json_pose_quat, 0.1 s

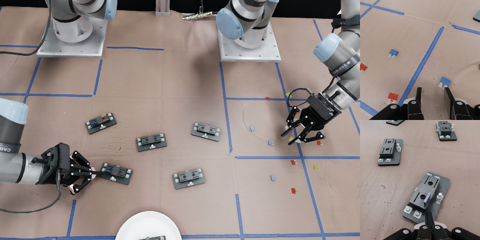R 617 -187 20, -15 72 -68, 98 20 0, 0. L 502 423 48, 34 -57 -75, -90 -44 -7, 32. Camera 871 14 798, -50 6 -86, 2 100 6
{"right": {"position": [0.617, -0.187, 0.020], "rotation": [0.314, -0.578, -0.709, -0.253], "gripper": 0.000}, "left": {"position": [0.502, 0.423, 0.048], "rotation": [0.158, 0.787, -0.506, 0.316], "gripper": 0.032}}

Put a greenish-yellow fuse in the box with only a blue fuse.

{"left": {"position": [0.476, 0.469, 0.029], "rotation": [0.192, 0.803, -0.329, 0.459]}}
